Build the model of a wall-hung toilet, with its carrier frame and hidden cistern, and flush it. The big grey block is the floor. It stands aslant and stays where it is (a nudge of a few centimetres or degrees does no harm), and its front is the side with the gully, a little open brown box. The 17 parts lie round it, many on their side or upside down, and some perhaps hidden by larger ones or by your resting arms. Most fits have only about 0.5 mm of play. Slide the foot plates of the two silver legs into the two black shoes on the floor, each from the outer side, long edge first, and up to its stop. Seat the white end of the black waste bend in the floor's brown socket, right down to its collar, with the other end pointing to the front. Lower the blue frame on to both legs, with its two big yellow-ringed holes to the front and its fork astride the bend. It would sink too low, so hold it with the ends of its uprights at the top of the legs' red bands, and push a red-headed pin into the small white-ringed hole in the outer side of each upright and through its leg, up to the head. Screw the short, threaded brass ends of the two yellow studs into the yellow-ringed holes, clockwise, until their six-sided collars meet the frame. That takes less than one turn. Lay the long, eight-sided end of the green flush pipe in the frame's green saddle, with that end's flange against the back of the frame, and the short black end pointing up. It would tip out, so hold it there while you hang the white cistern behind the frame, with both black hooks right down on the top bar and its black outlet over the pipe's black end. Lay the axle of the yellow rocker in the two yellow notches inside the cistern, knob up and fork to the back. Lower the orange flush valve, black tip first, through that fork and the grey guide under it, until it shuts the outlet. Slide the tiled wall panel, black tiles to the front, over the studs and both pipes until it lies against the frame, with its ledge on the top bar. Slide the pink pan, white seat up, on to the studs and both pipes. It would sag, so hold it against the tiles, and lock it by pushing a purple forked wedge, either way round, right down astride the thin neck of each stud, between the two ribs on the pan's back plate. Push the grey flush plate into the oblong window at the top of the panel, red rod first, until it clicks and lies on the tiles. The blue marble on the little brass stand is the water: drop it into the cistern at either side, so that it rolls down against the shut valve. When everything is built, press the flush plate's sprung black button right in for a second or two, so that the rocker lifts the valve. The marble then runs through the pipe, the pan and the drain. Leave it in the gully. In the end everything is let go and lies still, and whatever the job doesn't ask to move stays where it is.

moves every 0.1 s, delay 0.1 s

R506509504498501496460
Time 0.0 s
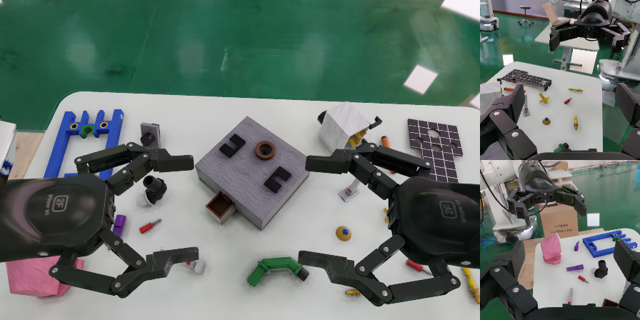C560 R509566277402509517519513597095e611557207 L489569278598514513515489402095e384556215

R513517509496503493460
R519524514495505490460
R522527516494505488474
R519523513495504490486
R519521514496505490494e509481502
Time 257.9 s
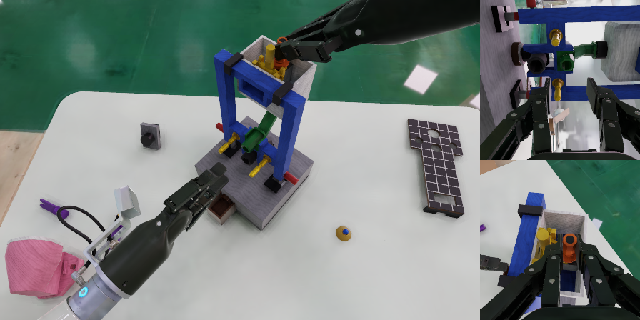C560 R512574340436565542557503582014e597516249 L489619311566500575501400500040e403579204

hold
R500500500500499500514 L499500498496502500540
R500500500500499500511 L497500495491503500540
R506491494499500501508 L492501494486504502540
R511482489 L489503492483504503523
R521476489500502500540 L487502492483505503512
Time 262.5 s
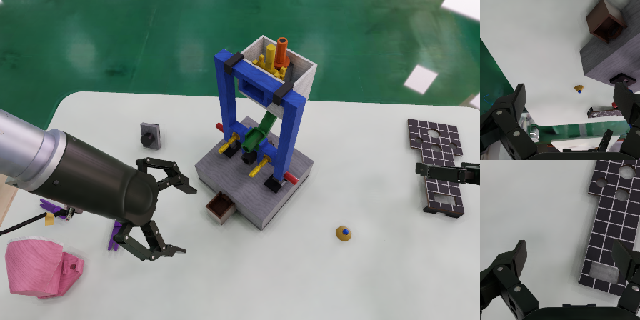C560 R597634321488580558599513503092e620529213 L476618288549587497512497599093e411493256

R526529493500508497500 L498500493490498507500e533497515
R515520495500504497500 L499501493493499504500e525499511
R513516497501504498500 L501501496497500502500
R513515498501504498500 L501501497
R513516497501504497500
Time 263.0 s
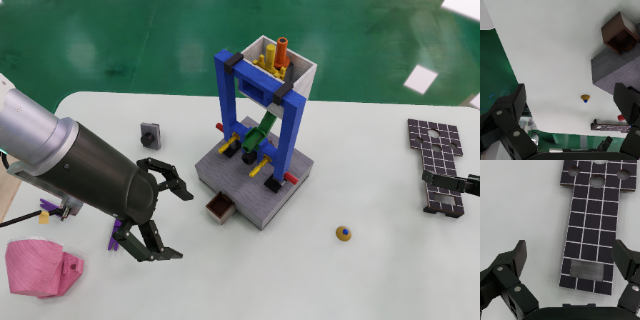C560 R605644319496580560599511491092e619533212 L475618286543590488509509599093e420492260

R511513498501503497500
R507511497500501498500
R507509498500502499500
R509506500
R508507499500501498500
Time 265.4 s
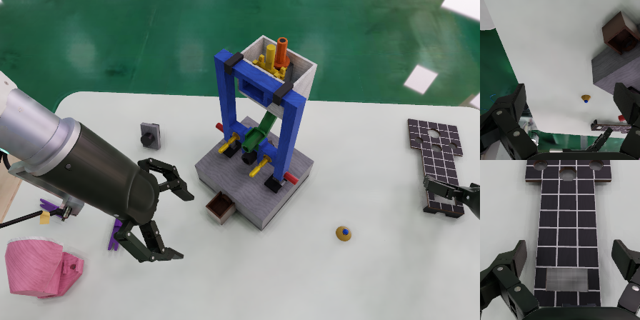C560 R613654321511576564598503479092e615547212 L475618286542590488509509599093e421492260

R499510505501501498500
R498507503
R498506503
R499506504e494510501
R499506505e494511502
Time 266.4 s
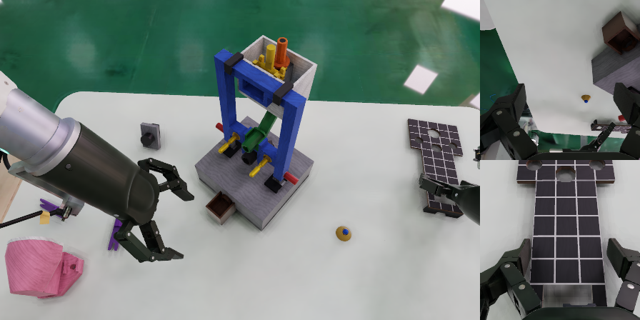C560 R614659324514575565597501477077e611554214 L475618286542590488509509599093e421492260

R499500500500500500488
R499500500500500500488
R499500500500500500488
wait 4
R499488500499499501490
R499476500499498502490
R504463500498498503490
R508459497497497503490
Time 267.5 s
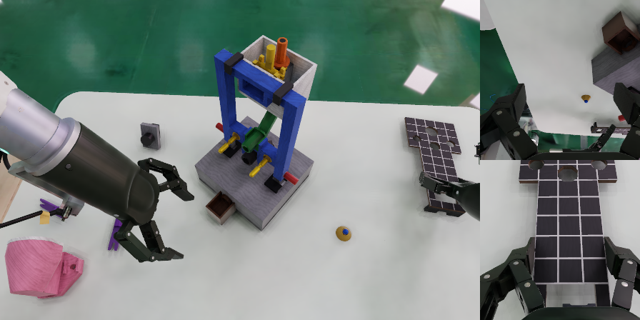C560 R611655324511577563598503480072e613549214 L475618286542590488509509599093e421492260

R504466487495493503490
R501475476493489503490
R503485480495493502490
R503486482497495502490
R497492472495489500490
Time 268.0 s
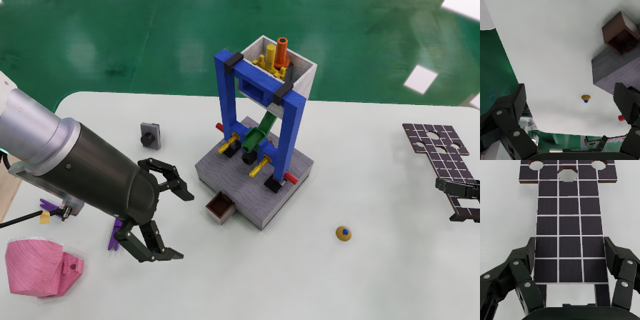C560 R609644315498583556600505496072e620534210 L475618286542590488509509599093e421492260

R498495472495492501490
R499493473496492501490
R495494469495489500490
R498494472495491500490
R493493474495490500490
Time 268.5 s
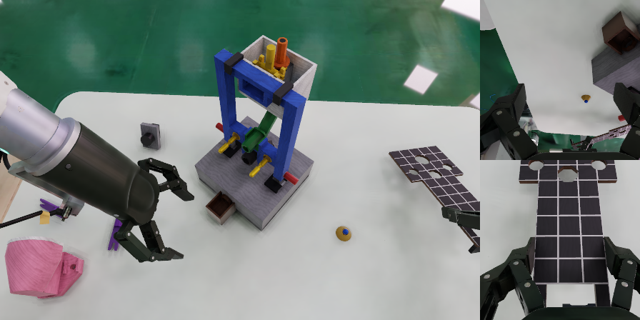C560 R606642299487588546599506516072e622528204 L475618286542590488509509599093e421492260

R489492472495488500490
R491494478496491501490
R487494480496490501490
R480493478495486500490
R484494485497490500490
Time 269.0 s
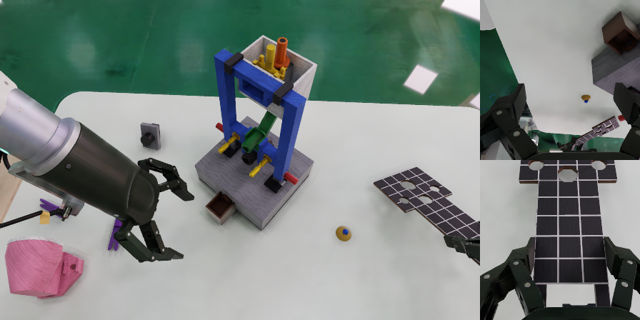C560 R599640286479592534593508536072e623526202 L475618286542590488509509599093e421492260

R479493490497490501490
R473493486495486501490
R476494490496489501490
R475494494497490501490
R470494492496487500490
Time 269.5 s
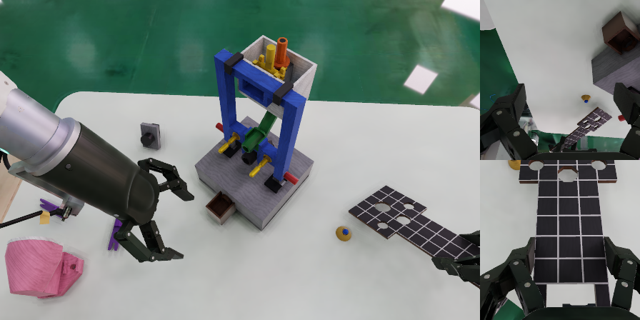C560 R588638279472594522584512553072e622527207 L475618286542590488509509599093e421492260

R472495494497488500490
R471494495497488501490
R469494491496487501490
R471494493497488501490
R470494493497488501490
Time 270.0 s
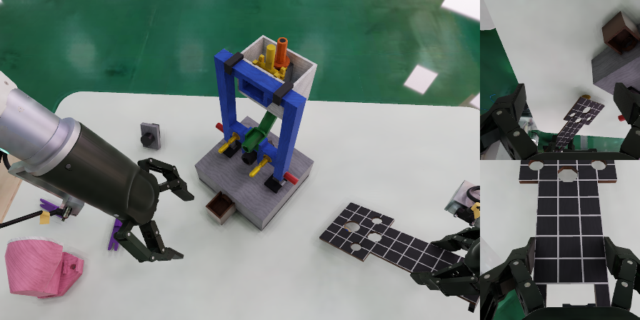C560 R574636274469595509570517569072e619528216 L475618286542590488509509599093e421492260

R467494490496486501490
R469495492497487501490
R469494492498488501490
R467494489497487501490
R469495490497487502490
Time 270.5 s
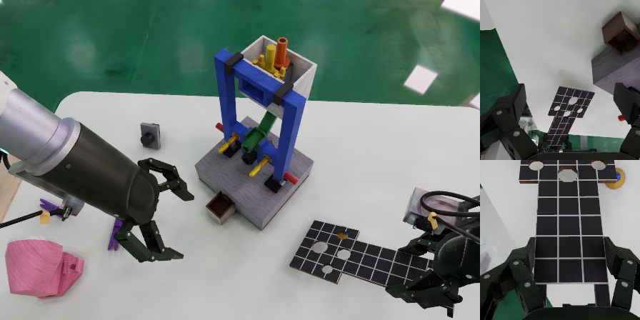C560 R560633269467594496554522581072e614529227 L475618286542590488509509599093e421492260

R468495491498487502490
R467494489498487502490
R467494490498487502490e486492521
R467495491499488502490e485490520
R464492497501488503490
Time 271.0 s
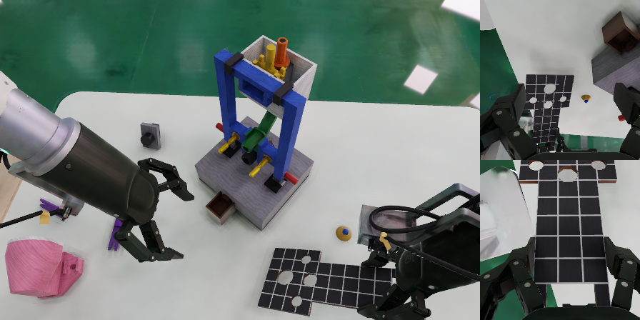C560 R544631263467593484533527590072e606529238 L475618286542590488509509599093e421492260

R463492495500487504490
R463495497501489503490
R462496503502491502490
R461495506503491502490e477490521
R476497505502495501490e486488513
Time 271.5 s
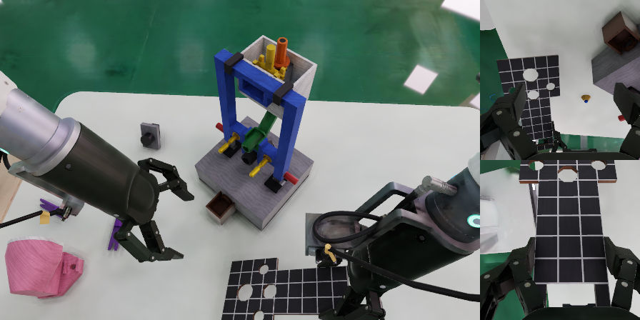C560 R527629262466592480515527595072e597528247 L475618286542590488509509599093e421492260

R477495512503497501490
R473497517504498501490
R465497519505497501490
R478498512503498501490
R479498515504498500490
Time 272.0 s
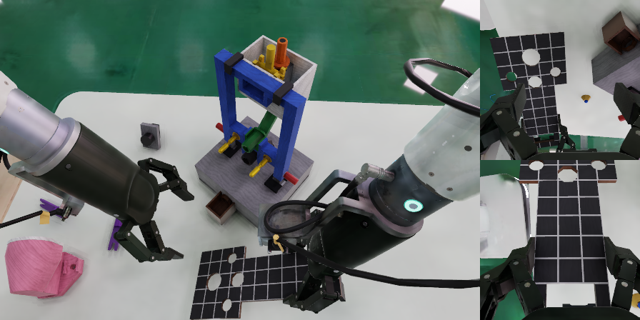C560 R514628268466592483509521597072e588525254 L475618286542590488509509599093e421492260

R477499521505500500490
R469498525506499500490
R481499515504500500490
R482498513503499500490
R483498514503500500490
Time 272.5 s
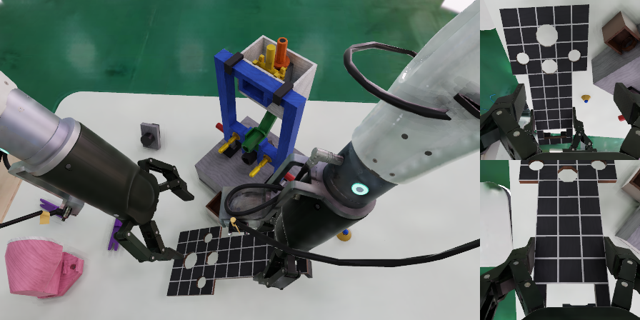C560 R503627276466593489509514599072e580524259 L475618286542590488509509599093e421492260

R480497516504500500490
R484498512503500500490
R488498511503500500490
R488491509
R486483508
